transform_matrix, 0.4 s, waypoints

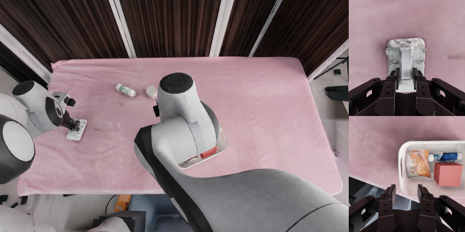R 328 -6 217, -13 2 -99, 39 -92 -7, 38. L 450 496 38, -7 2 -100, -20 -98 0, 22. Camera 154 -23 866, 40 4 -92, 1 -100 -3
right matrix: 0.912 0.391 -0.127 0.328 0.396 -0.918 0.020 -0.006 -0.109 -0.069 -0.992 0.217; gripper: 0.038
left matrix: 0.978 -0.198 -0.066 0.450 -0.198 -0.980 0.017 0.496 -0.068 -0.004 -0.998 0.038; gripper: 0.022

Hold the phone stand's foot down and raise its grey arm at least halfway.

left matrix: 0.998 -0.001 -0.060 0.425 -0.001 -1.000 0.004 0.473 -0.060 -0.004 -0.998 0.058; gripper: 0.000
